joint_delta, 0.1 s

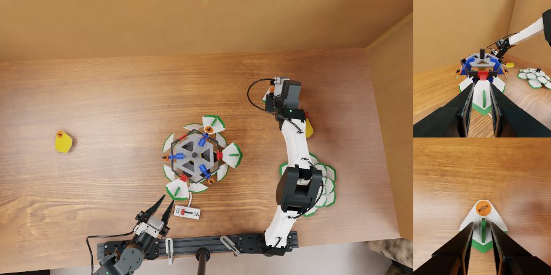R joints -8 135 101 -27 -3 -6, 556 -320 25, 50 -1 -86, -3 -100 0, 28. L joints -54 19 20 -10 -18 -4, 191 85 242, 83 -54 -15, -55 -84 1, 26. Camera 271 -28 1115, 12 -2 -99, -4 -100 1

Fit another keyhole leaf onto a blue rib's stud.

R500500500500500500472 L500500500500500500501
